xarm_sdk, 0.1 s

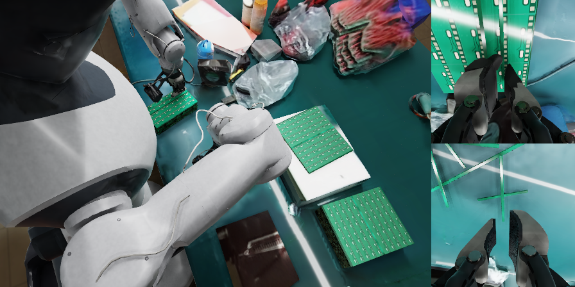R 334 27 32, 0 0 -100, -18 98 0, 12. L 301 334 86, 0 1 -100, -17 99 1, 2. Camera 105 -336 968, 22 40 -89, 88 -48 0
right.set_servo_cartesian([333.7, 26.9, 31.8, 180.0, -0.1, -169.8])
right.set_gripper_position(85)
left.set_servo_cartesian([300.9, 334.4, 86.0, 179.7, 0.3, -170.3])
left.set_gripper_position(12)

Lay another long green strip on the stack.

right.set_servo_cartesian([333.7, 26.7, 31.7, 180.1, -0.1, -169.7])
right.set_gripper_position(76)
left.set_servo_cartesian([301.2, 334.5, 85.7, 179.7, 0.4, -170.3])
left.set_gripper_position(0)
